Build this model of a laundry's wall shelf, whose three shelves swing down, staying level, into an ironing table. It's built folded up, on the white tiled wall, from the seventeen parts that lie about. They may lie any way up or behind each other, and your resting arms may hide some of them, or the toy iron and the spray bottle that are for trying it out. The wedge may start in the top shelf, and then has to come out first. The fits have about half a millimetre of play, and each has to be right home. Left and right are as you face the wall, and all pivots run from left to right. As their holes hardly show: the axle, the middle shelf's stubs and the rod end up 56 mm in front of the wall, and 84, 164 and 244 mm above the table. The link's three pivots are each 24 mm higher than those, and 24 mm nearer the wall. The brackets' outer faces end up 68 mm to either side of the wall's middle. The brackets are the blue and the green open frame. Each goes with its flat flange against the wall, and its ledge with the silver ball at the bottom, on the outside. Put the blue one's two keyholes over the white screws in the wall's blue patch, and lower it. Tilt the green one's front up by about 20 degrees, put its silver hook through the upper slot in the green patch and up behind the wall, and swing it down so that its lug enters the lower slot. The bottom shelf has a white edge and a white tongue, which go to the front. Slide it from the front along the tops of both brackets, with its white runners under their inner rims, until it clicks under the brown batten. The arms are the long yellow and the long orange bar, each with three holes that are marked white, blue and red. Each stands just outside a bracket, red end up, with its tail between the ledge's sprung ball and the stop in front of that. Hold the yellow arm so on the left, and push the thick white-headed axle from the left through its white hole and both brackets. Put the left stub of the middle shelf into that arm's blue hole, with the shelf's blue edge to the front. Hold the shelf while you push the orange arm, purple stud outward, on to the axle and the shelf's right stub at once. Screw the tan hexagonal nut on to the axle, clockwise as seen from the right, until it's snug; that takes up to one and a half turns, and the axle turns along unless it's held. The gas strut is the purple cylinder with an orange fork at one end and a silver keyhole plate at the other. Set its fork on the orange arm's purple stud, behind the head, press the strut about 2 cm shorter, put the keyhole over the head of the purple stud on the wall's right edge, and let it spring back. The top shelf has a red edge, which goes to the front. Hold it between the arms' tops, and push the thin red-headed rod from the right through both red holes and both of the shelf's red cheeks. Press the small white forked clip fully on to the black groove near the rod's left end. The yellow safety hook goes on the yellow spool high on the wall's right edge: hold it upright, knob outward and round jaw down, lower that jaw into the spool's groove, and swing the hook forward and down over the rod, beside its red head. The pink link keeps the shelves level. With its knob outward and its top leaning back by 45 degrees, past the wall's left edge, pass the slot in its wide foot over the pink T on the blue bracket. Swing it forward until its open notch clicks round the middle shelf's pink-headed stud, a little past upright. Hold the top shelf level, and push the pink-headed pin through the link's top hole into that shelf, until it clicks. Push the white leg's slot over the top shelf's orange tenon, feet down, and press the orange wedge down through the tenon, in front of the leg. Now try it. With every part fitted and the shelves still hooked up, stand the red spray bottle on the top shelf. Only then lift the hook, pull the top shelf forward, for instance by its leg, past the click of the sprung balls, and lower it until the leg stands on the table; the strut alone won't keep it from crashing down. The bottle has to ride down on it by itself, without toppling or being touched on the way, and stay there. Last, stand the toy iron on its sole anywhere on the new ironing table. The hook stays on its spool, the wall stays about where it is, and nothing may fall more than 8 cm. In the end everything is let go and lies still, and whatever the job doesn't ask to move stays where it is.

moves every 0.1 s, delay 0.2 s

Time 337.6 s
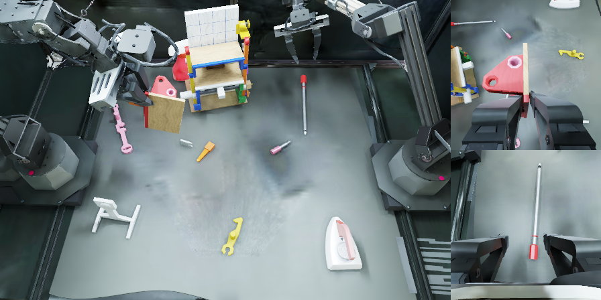C557 R562678443519580443597475497042 L463628362554584502509492599005

R504530518490507520500 L466500491497498498495
R501523506494505514500 L474501495497498499495
R499519496497503508500 L480501496497499499495
R497512493498501504500 L490503497
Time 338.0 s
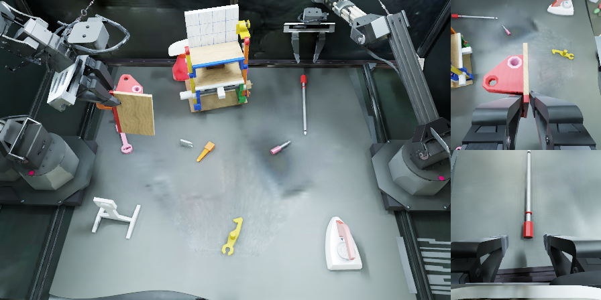C557 R565689452497574433599495490042 L448625360559580500503498600005

R496501496 L497505497
R496493500 L501506496
R496493500 L502506496
R496493500 L502506496
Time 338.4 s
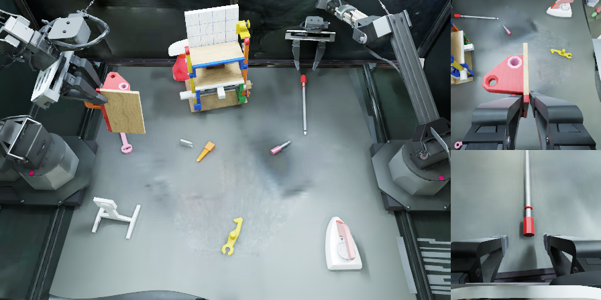C557 R565695451494572431599498488042 L444624360561579500502499600005

R497495500 L502506496
R498497500 L502505497
L502504498
L501502498
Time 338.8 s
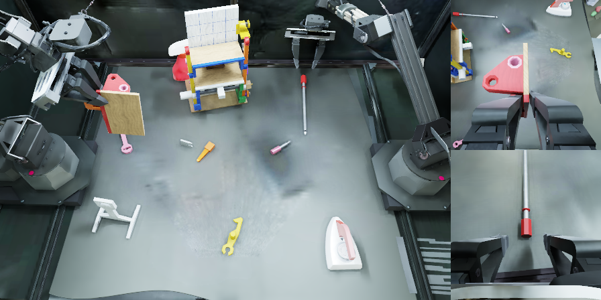C557 R564694451492572431599500488042 L444624360561580499502500600005

hold
hold
hold
hold
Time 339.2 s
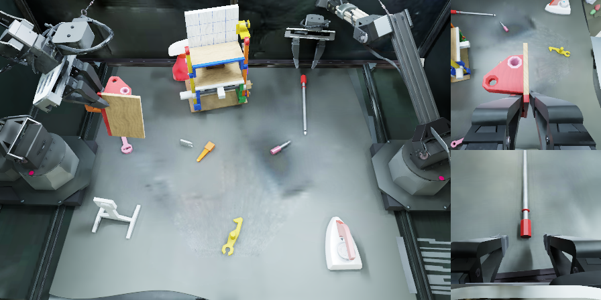C557 R564693451492572431599500488042 L444625359560580498502501600005

R500506494
R499511490
R499513489
R499513489
R500512490
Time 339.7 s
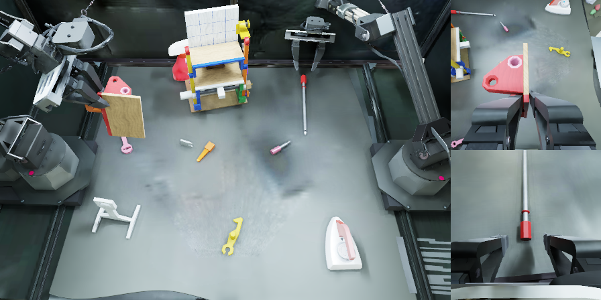C557 R564695449491572431599501488042 L444625359560580498502500600005

R501511491
R501510492
R500508493
R500508493
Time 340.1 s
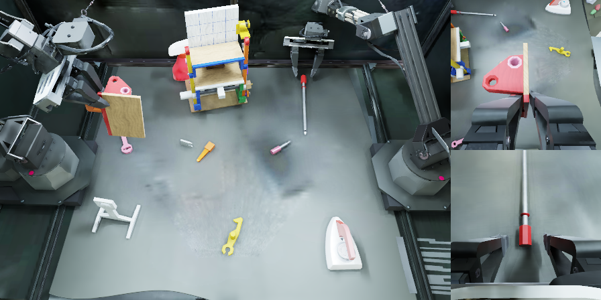C557 R563698446491572431599501488042 L444625359560580499502500600005

R500509492
R501508494
R501506496
R501504497
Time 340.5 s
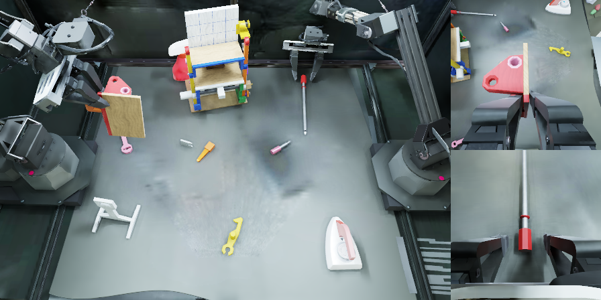C557 R563700444491572431599501488042 L444625359560580499502500600005

R501503498
R501504498
R501503498
R501503498
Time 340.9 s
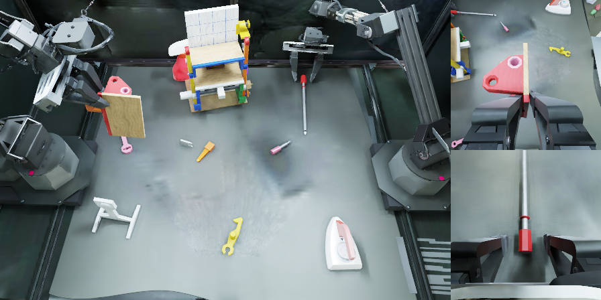C557 R563700444491572432599501488042 L444625359560580499502500600005

R501503499
R501503499
R501503499
R501503499499501499460
R501503499500501499460
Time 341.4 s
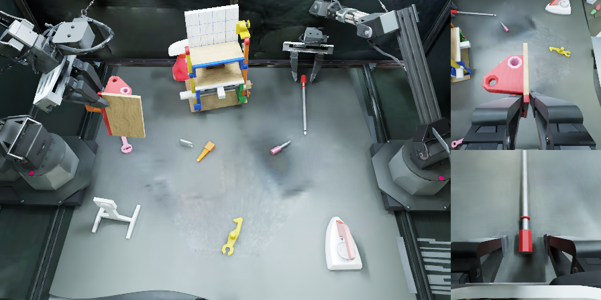C557 R563700443491572432599501488042 L444625359560580499502500600005

R500503500500500500473
R500503500500500500486
R500503500500500500486
R500503500500500500486
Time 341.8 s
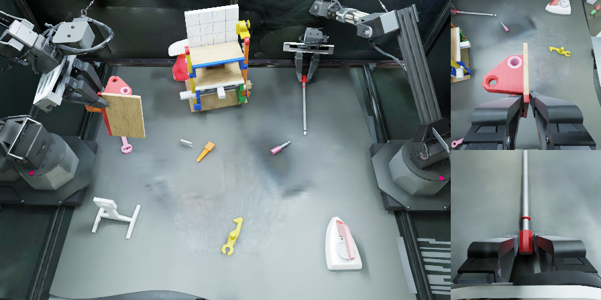C557 R564700443492572431599500488015 L444625359560580499502500600005

R500503500
R500503500
R499503500
R500503500
R500493500 L506499506508504502495
R500484500 L511498512516507503495
R501470497 L516495515524512505495
R501457494 L519490516528515505495
R505444484 L520490517530516507495
R508437475 L520488518531516508495
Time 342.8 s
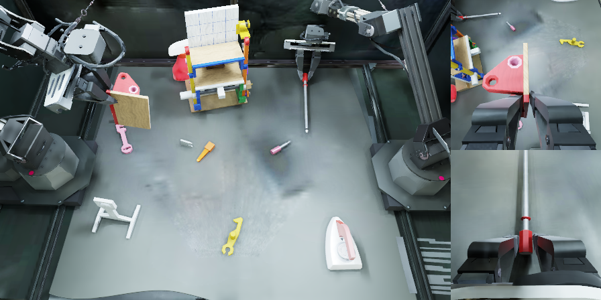C557 R564696442492572431599500489015 L448626363556582509513480597005

R513433470500504500490 L519488518531516509495
R517434467500508500490 L519488517530517510495
R519438469499518501490 L519488517530517512495
R522442472499527501490 L518487517529517512495
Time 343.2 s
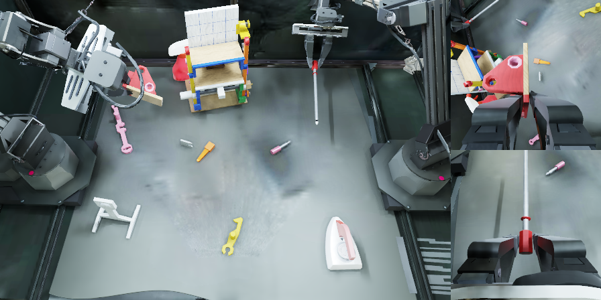C557 R567675434491572431599500487015 L456624368550581529537450578005

R523450481499534502490 L517487516529516513495
R521457487499537502490 L516487515528516514495
R518465492498537502490 L516487514528516515495
R516470496498537502490 L516486515527516516495
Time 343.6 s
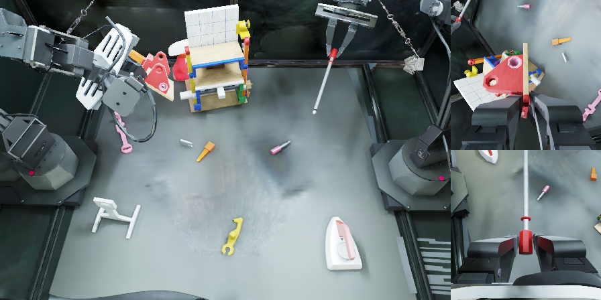C557 R573656424471572437590499457016 L462623374545576547562436545005

R514476503499537502490 L515487515526516516495
R513480506499538502490 L515486515526515517495
R511485512498537502490 L514487515526515517495
R510487517498536503490 L514486514526515518495
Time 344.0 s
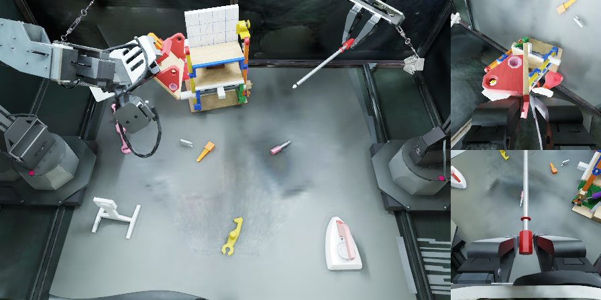C557 R578645422446572456563499422016 L468621378541567562582443508005

R504494526498530503490 L513487514526514519495
R500500533499525502490 L513487514525514519495
R489505528498515502490 L512488515525513520495
R481507521499507502490 L511488516525513521495
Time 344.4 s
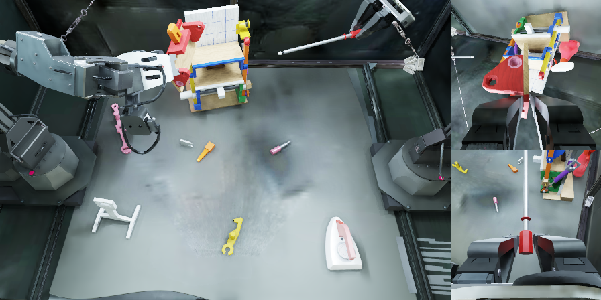C557 R581641428433571480528500404016 L474620382539556573592469475005

R477506512498503502490 L510489517525512522495
R475503505 L509491519525511522495
R484501504 L509492519525511522495
R492502505 L508492519525511523495
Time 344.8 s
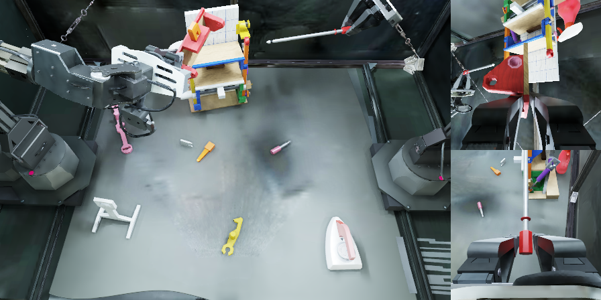C557 R576643433431571486519500402016 L479618385540544581588506453005

R497502507 L508492518526510524495
R498501506 L507491519526510524495
R498501506 L506492519525509524495
R498501506 L506492519525509524495
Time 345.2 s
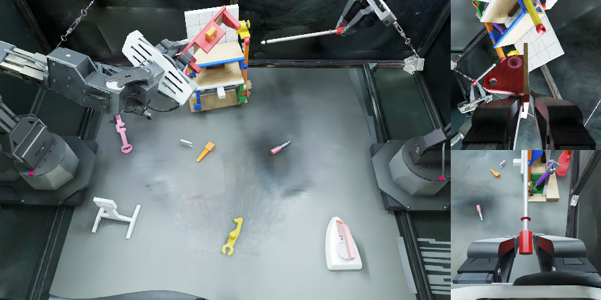C557 R573643433431571486519500402016 L484617390542530585572546448005

R498501506 L505493519526509524495
R499501504 L505494519526508525495
R500500502 L504495520527508525495
L502496521527507525495
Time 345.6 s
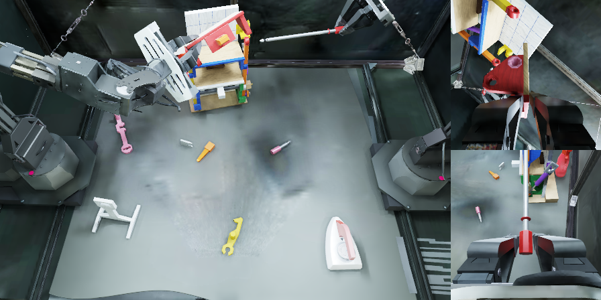C557 R573643434430570486518498402016 L488617395547518587546579459005

L500497522526507524495
L499498522525506523495
L496500522520505517495
L493502522516503512495
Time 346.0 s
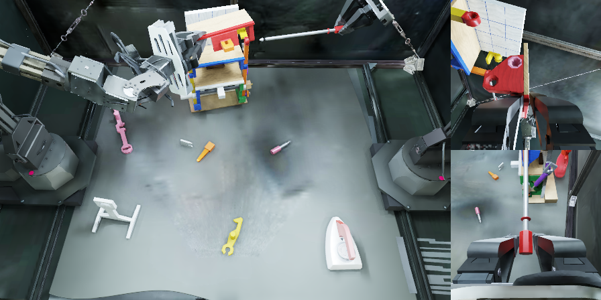C557 R572643434430570486518498402016 L490618401553507585515597483005

L491502522510501506495
L490501522506500503495
L492498515503499500495
L494494509503499499495
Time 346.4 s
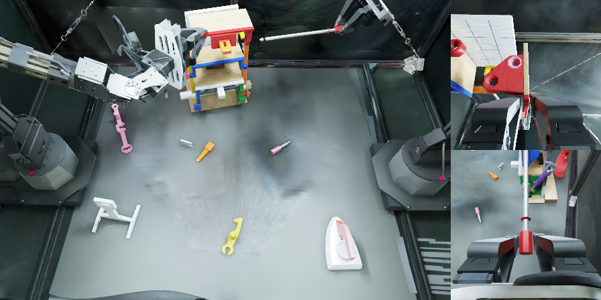C557 R572643434430570486518498402016 L490622408556502583500600497005

L495491504503499499495
L495492503
L495492503
L495492503
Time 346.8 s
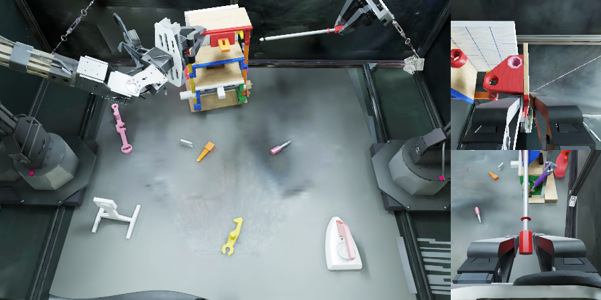C557 R572643434430570486518499402016 L490623410556502583500600498005

L495492503
L496494503
L497496502
L499498501
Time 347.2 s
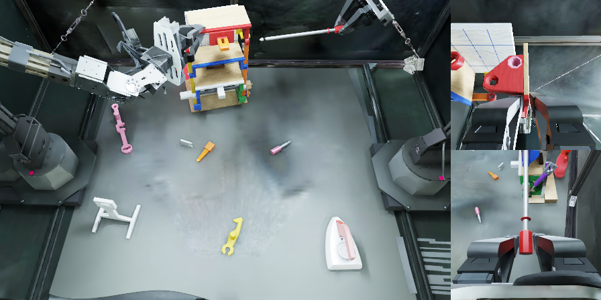C557 R572643434430570486518499402016 L489622410556501583500600499005

hold
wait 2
R497499500501499500490 L499502503
R495499500 L499504504500500501495
R493498500 L498507506
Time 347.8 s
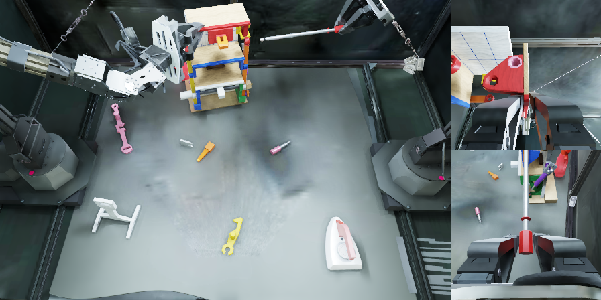C557 R572643434430570486518499402016 L488621411555500583500600500005

R493498499 L499507504500500502495
R493498499500498500490 L499507504
R493499499 L500508504
R492499498500498499490 L499510505500501502495
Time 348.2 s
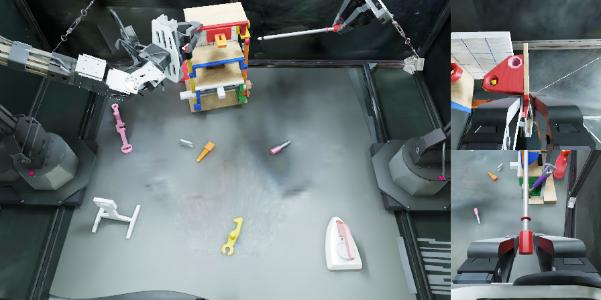C557 R571642434430570486518499402016 L488622413555500584499600501005

R493499498 L500509503
R496501499 L501507501
R498501499 L502505499
L502505500
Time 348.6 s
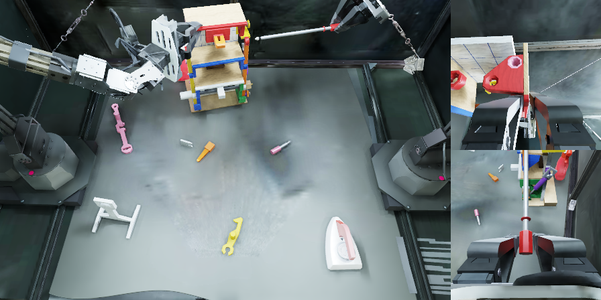C557 R569642434430570486520499402016 L487623414555500583497600502005

L502505500
R498501499 L501505499
R498501499 L500503500
hold
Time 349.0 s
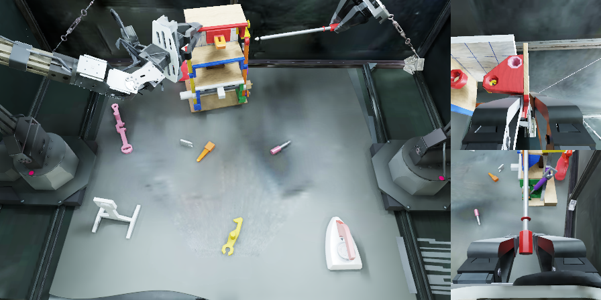C557 R569642434431570486520499402016 L487624414556500583497600502005

hold
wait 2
R498500500 L500501500
R497500500 L500504500
R495500500 L500506500
